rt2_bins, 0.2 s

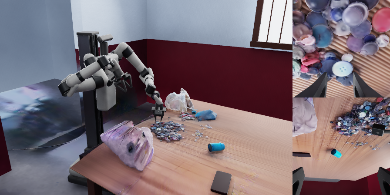R 279 -248 310, 56 0 -83, -2 100 -2, 89. L 417 -33 16, -2 -4 -100, -97 -25 3, 31. Camera 909 -1657 811, -32 88 -34, 94 34 0

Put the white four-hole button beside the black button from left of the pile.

0 128 128 128 128 128 128 2 128 128 128 128 128 128 168
